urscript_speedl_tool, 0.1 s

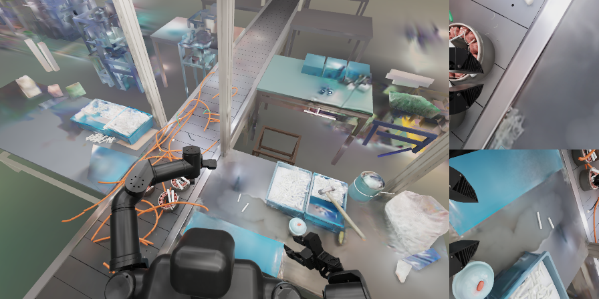R 290 994 259, -42 71 57, 81 0 59, 51. L -187 1057 608, -14 99 0, 14 2 -99, 14. Camera 1149, 0 78 62, 100 0 0

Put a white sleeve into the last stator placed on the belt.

speedl(in_tool([0.000, 0.000, 0.000, 0.00, 0.00, 0.00]), a=5) # right
rq_move(114) # right
speedl(in_tool([0.212, 0.189, 0.001, -0.01, 0.75, -0.70]), a=5) # left
rq_move(216) # left
